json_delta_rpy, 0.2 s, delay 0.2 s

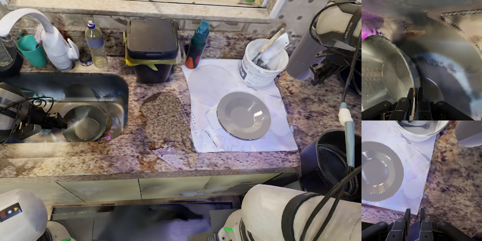R 413 -533 285, 2 -10 -99, 24 -96 10, 19. L 472 372 -136, 4 -56 -83, -6 83 -56, 11. Camera -16 0 844, 46 -13 -88, -7 -99 11

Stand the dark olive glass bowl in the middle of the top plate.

{"right": {"grip": 0.21}, "left": {"position": {"x": 0.1, "y": -0.8, "z": 19.6}, "grip": 0.00}}
